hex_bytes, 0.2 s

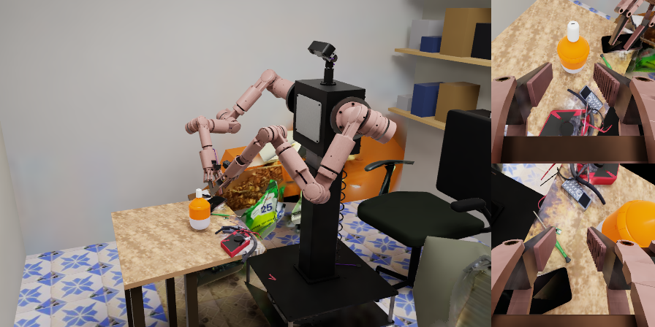R -126 786 1794, 22 83 -52, -71 -23 -66, 38. L -101 692 1621, -52 77 38, 59 0 81, 51. Camera 906, 0 34 94, 100 0 0

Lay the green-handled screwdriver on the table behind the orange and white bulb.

80A6F685A9036AE670A8A8008008008008008005BA
